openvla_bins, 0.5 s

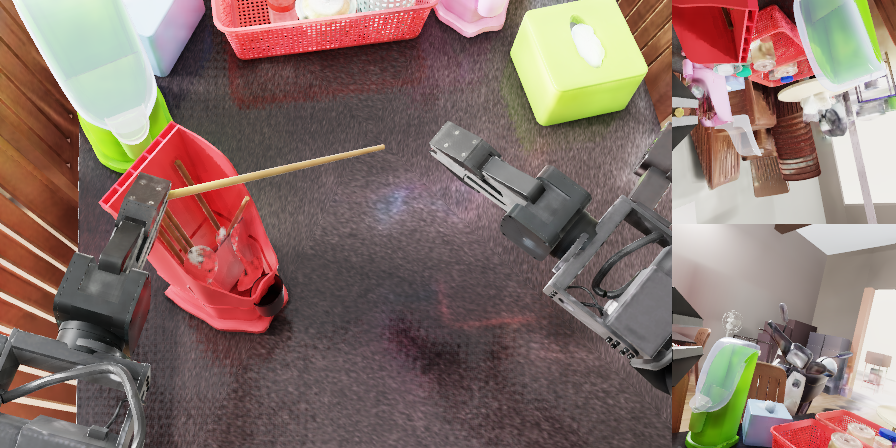R 102 -67 653, -75 -61 24, 14 21 97, 15. L -150 -21 599, 21 -84 50, 21 -46 -86, 7. Camera 888, 0 -40 -92

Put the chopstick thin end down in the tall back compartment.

122 132 136 179 151 76 36 97 111 101 103 70 162 0
